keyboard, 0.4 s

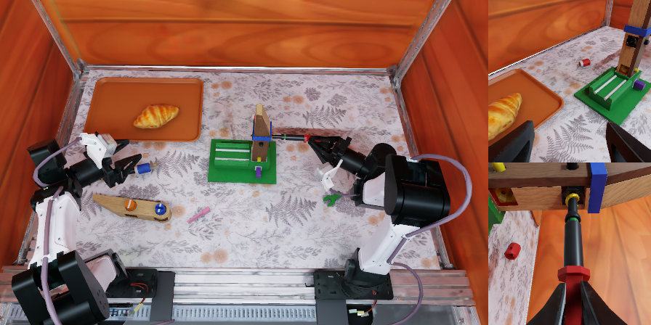R 212 802 503, -84 1 54, 0 -100 1, 13. L -262 745 433, 72 24 65, 67 2 -74, 51. Camera 957, 2 88 48, 100 -3 0

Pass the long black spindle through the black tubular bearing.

R> a10 x13
